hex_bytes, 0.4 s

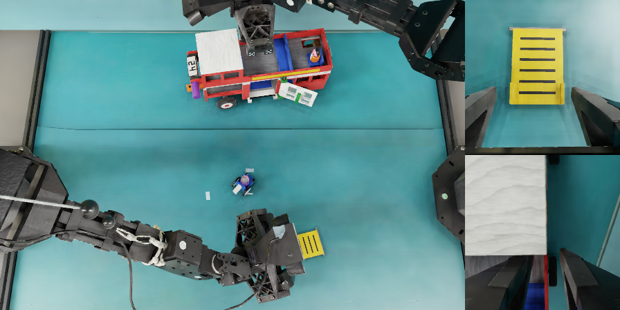R 31 700 450, 0 100 0, -15 0 99, 20. L 96 783 57, 68 71 17, 25 -1 -97, 60. Camera 809, -1 96 29, 100 1 0

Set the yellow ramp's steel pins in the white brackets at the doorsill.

7FD7FB80C800800800B318037FF803800800800004
